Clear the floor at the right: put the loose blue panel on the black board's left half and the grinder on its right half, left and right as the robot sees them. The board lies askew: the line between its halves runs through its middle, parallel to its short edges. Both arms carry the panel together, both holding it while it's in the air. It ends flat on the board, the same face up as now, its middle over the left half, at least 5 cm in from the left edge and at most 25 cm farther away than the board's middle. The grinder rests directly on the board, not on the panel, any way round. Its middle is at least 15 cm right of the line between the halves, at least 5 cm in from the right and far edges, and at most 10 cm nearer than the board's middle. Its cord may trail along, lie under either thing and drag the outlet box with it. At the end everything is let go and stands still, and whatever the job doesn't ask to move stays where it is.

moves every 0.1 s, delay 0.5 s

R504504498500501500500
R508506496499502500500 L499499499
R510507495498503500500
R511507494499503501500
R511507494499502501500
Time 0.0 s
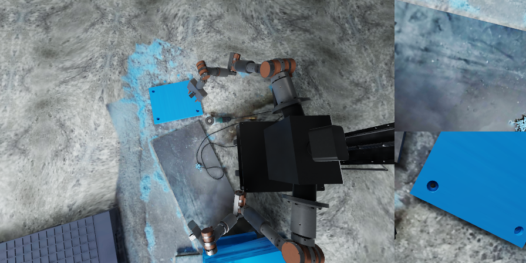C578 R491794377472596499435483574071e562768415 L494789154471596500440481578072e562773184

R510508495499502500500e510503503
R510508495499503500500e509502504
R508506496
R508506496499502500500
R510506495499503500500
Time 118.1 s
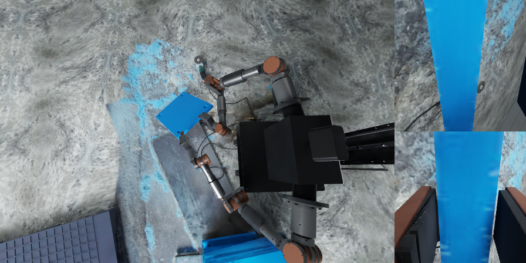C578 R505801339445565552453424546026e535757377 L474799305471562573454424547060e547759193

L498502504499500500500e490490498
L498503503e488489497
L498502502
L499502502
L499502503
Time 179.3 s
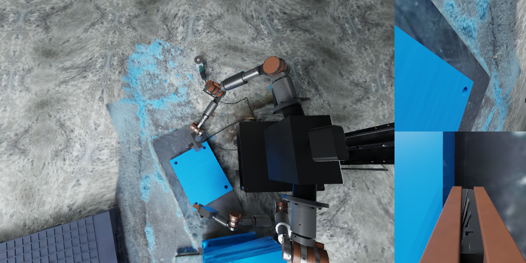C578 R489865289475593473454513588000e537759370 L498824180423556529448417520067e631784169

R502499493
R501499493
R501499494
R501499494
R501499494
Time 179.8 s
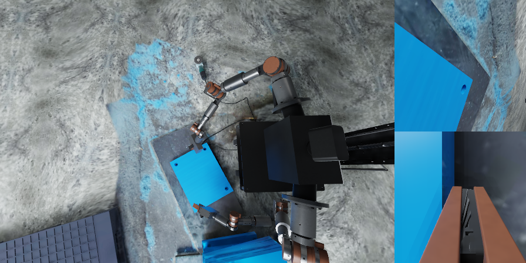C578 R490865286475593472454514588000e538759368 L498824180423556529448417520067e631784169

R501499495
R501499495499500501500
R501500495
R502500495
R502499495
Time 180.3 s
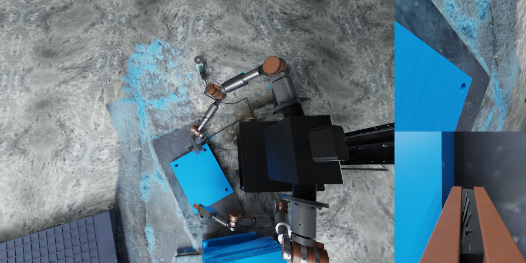C578 R490865284475593472454514588000e538759366 L498824180423556529448417520067e631784169

R501499496
R501499496
R501499496499501500500
R501499496
R501499495
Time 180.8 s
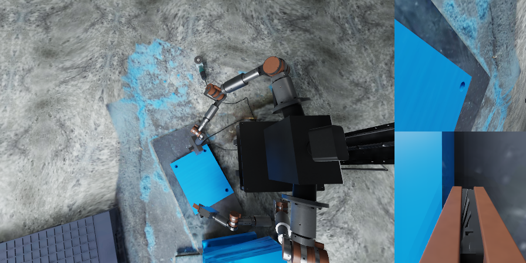C578 R490865283474592471454514588000e538759365 L498824180423556529448417520067e631784169

R501499495
R502499495
R501499496
R501500497
R501499497
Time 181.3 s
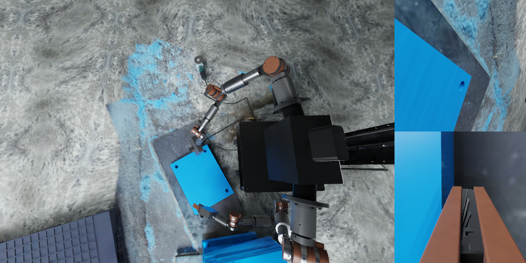C578 R490865281474592471455515588000e538760364 L498824180423556529448417520067e631784169

R501499498
R501499498
R501499498
R500499498
R500500498
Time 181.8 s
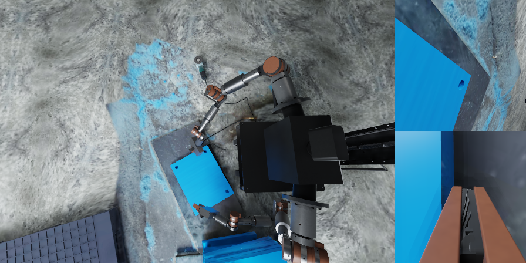C578 R490865281474592471455515588000e538760363 L498824180423556529448417520067e631784169

R501500498
R501499498
R500499498
hold
hold
hold
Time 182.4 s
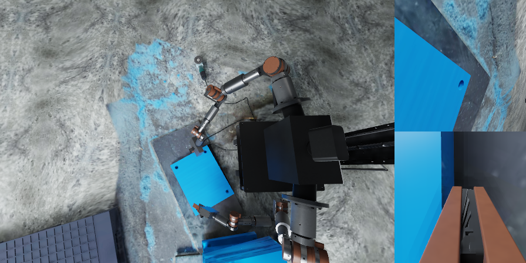C578 R491865280474592471455515588000e539760363 L498824180423556529448417520067e631784169

R502499496499500500500
R503499493
R502499492498501500500
R503499490
R504500491
R503499491
R503499491499500501500
R503499491
R504500492498500500500
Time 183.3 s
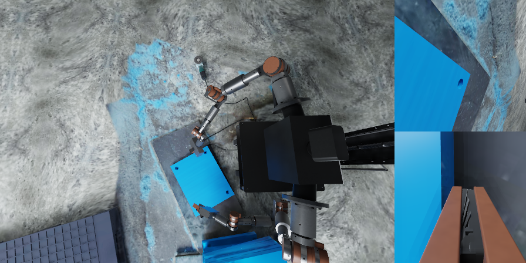C578 R491865278474592470455516588000e539760362 L498824180423556529448417520067e631784169

R504500491
R503500491
R503499491
R504499491499500500500
R504499491
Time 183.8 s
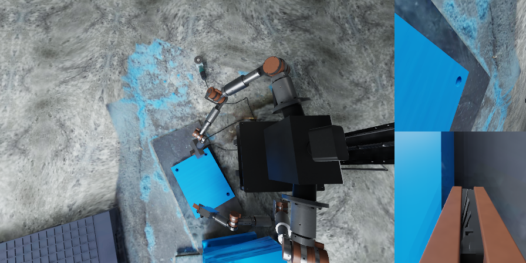C578 R492865274472591468455517588000e540760359 L498824180423556529448417520067e631784169

R503499491498500500500
R503499491
R504500492
R504500491499501500500
R503499491
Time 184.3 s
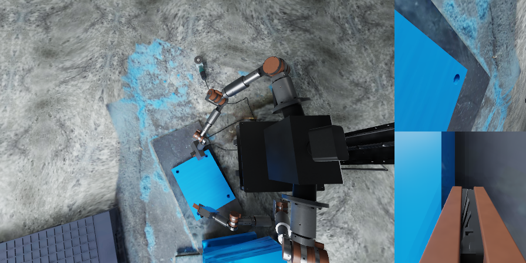C578 R493865271472591468455517587000e541760357 L498824180423556529448417520067e631784169

R504499491499500500500
R504499491
R503499491498500501500
R503500491
R504500492
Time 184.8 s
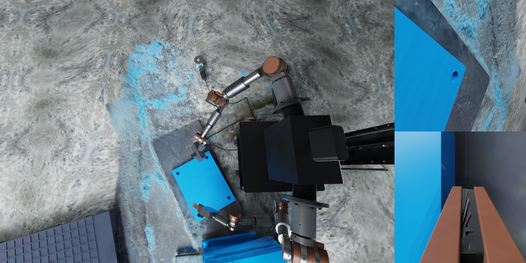C578 R494865267472590466455519587000e542761354 L498824180423556529448417520067e631784169

R504499491
R504499491
R504499491498501500500
R503499491
R503500494
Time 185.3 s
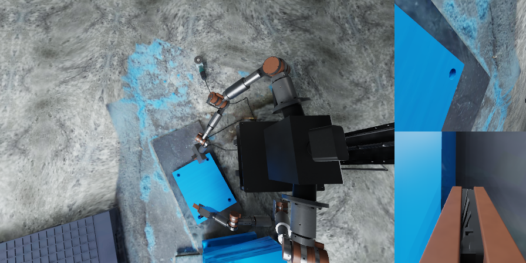C578 R495865264471589465454519587000e543761351 L498824180423556529448417520067e631784169

R503499494
R503499493
R502499494
R503500494
R503500494498500500500
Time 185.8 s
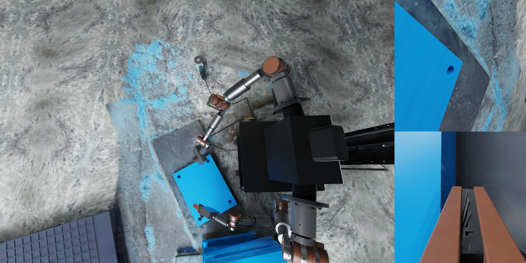C578 R496865261470588464455520587000e544761349 L498824180423556529448417520067e631784169

R502499495
R502499496
R502499495
R502499495
R502499496
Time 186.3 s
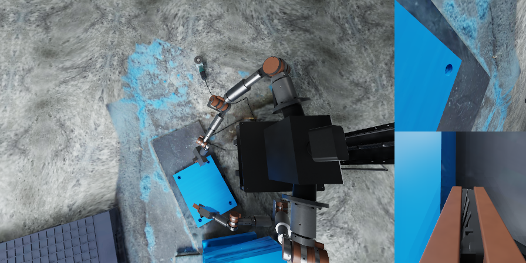C578 R497865258470588463455521587000e545761346 L498824180423556529448417520067e631784169

R502500496
R502500496
R502499496
R502499496
R502499495499500501500e505504499
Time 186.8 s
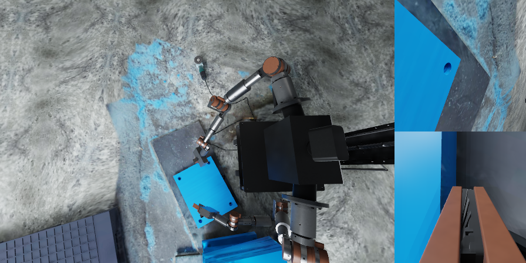C578 R498866257470588463455521587000e545761345 L498824180423556529448417520067e631784169

R502499495e505504499
R503500496
R502499496
R502499496
R502499497
